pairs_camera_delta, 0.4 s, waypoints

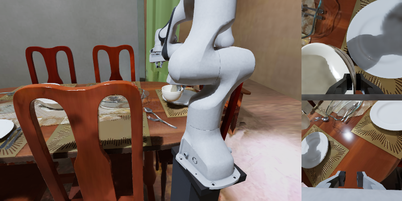R 66 -273 1371, -4 100 7, -68 -8 73, 22. L 172 -58 996, -18 93 32, 87 0 49, 5. Camera 465, 0 -91 -40

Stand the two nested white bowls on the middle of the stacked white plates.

R: position x=+0 y=+0 z=+0 rotation rx=+0.0 ry=+0.0 rz=-0.1 grip=+1 | L: position x=+58 y=-28 z=+96 rotation rx=-0.6 ry=-0.3 rz=-0.2 grip=-5
